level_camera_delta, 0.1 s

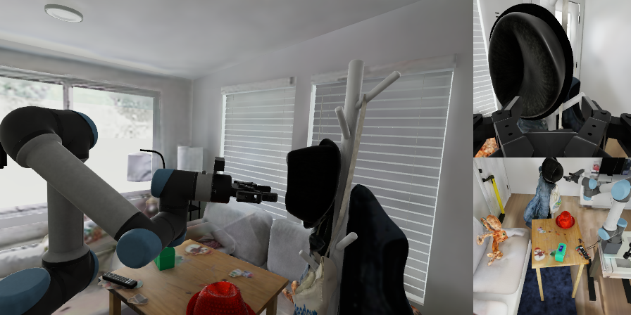R 97 158 661, 99 7 8, 8 0 -100, 73. Camera 608, 0 10 100, 100 -5 0

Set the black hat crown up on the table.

R539492508500499504501
